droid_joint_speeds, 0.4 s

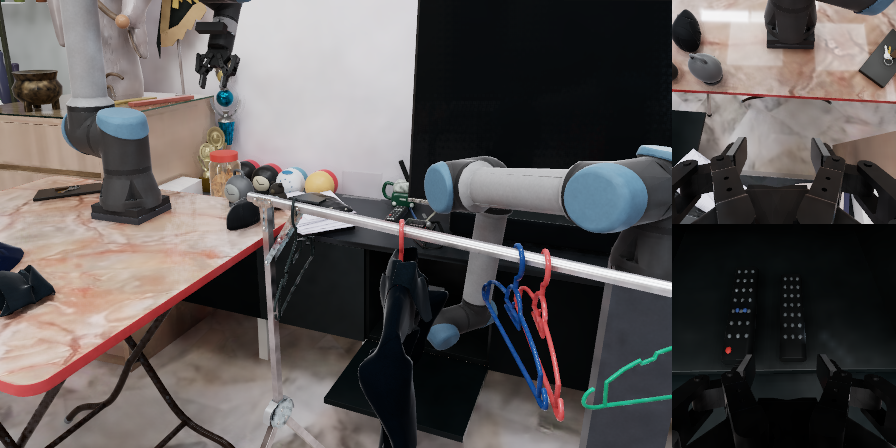R joints -130 12 72 -201 -123 46, 415 -107 314, 66 -6 -74, -8 -100 1, 56. L joints -199 -89 99 -73 -99 163, 382 572 1019, -48 0 -88, 0 100 0, 58. Camera -1228 -404 1229, 89 32 -33, 34 -94 0

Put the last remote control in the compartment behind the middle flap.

[0.22, -0.47, 0.40, 0.17, -0.04, 0.14, 0.34, 0.00, 0.00, 0.00, 0.00, 0.00, 0.00, 0.32]
